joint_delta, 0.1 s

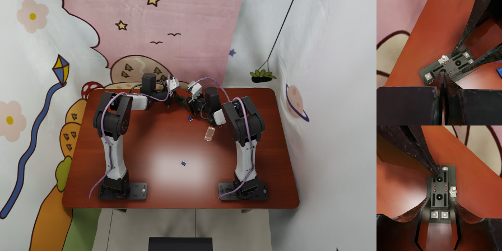R joints 20 115 48 42 -28 -12, 424 -21 33, 60 71 -37, 76 -64 0, 28. L joints -14 121 66 18 50 32, 444 20 45, 32 -87 -38, -94 -33 -5, 0. Camera -179 -43 970, 46 2 -89, 1 -100 -2

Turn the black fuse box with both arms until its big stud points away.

R480537562399310413488 L513477466492461481501
